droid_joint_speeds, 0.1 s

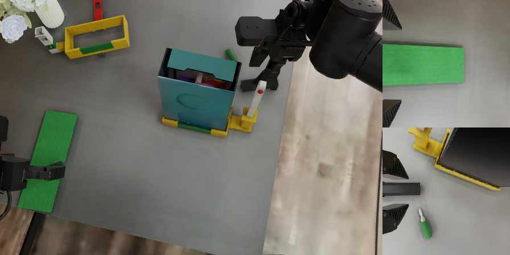R joints -89 -31 97 -70 -27 36 66, 588 -128 74, 1 22 -97, 100 0 1, 42. L joints 75 93 70 -108 99 60 12, 431 402 60, 33 -9 -94, -28 -96 0, 104. Camera 197 81 901, 31 -4 -95, -12 -99 0

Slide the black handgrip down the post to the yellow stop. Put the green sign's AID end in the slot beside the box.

[0.01, 0.01, 0.00, 0.02, 0.00, 0.00, -0.01, 0.61, 0.00, 0.00, 0.00, 0.00, 0.00, 0.00, 0.00, 0.03]
